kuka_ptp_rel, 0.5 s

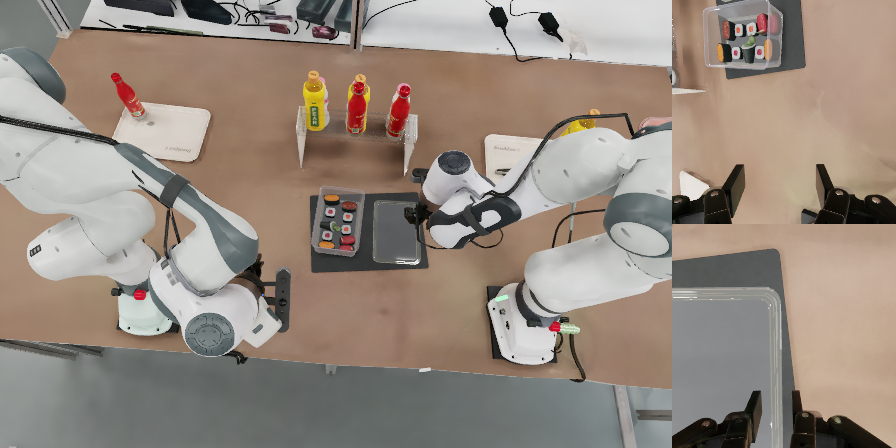R joints 7 -4 48 -164 8 161 46, 218 -240 66, 2 -1 -100, 4 -100 1, 30. L joints -143 -26 24 -147 35 101 -47, -41 180 273, 50 1 -87, -87 -3 -50, 61. Camera -303 -1 1181, 41 2 -91, 7 -100 2

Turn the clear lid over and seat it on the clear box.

R: PTP_REL {A1 -0.02, A2 7.72, A3 -6.71, A4 0.95, A5 -23.71, A6 4.26, A7 15.99}
R: GRIP(29.5)
L: GRIP(61.7)
